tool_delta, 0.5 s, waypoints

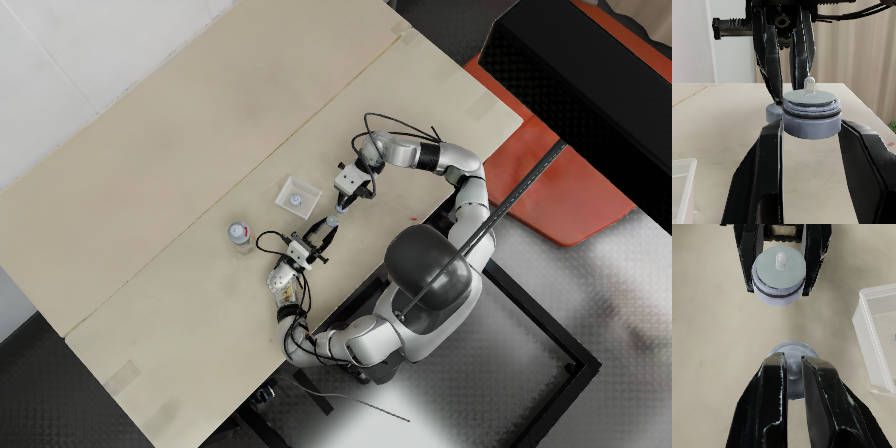R 19 1291 425, -45 70 -55, -77 1 64, 8. L -10 1301 378, 66 -20 73, 74 0 -67, 25. Camera 1392, 0 96 28, 100 0 0

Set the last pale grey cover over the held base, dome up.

R531507481519499482492 L498494495491500497475
